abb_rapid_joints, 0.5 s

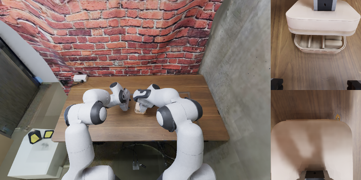R joints 7 33 11 -115 37 151 129, 588 -37 85, 4 41 -91, -99 16 3, 0. L joints 8 40 -22 -107 -14 145 145, 613 68 65, -5 -38 -93, -99 13 0, 76. Camera -73 -9 1140, 62 1 -79, -2 -100 -3
T_ROB_R: MoveAbsJ [7.1,32.8,11.0,-114.6,36.6,151.0,128.6], vmax, fine, tool0;
T_ROB_R: g_MoveTo 0.0;
T_ROB_L: MoveAbsJ [8.3,40.5,-22.4,-107.3,-14.4,145.4,145.4], vmax, fine, tool0;
T_ROB_L: g_MoveTo 76.5;

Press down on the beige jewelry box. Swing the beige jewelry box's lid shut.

T_ROB_R: MoveAbsJ [8.0,36.4,11.4,-112.1,37.0,152.7,128.8], vmax, fine, tool0;
T_ROB_L: MoveAbsJ [11.4,38.0,-23.4,-110.0,-14.3,144.1,148.3], vmax, fine, tool0;
T_ROB_L: g_MoveTo 77.9;
